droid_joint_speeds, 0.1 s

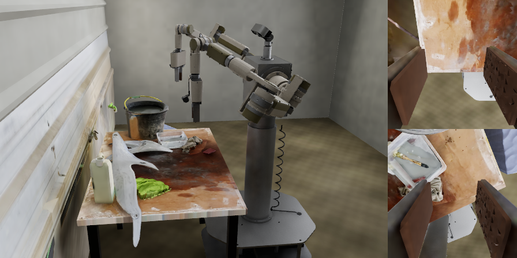R joints 29 39 -101 -67 -107 -97, 431 -375 379, 1 0 -100, -48 -88 -1, 34. L joints -30 39 -105 -115 108 -57, 407 369 373, -1 2 -100, -1 -100 -2, 46. Camera 565 1775 835, -10 -93 -34, -99 11 0

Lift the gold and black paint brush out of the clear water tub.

[0.00, 0.00, 0.01, -0.01, -0.01, 1.77, 0.64, 0.00, 0.00, 0.00, 0.00, 0.00, 0.00, 0.45]
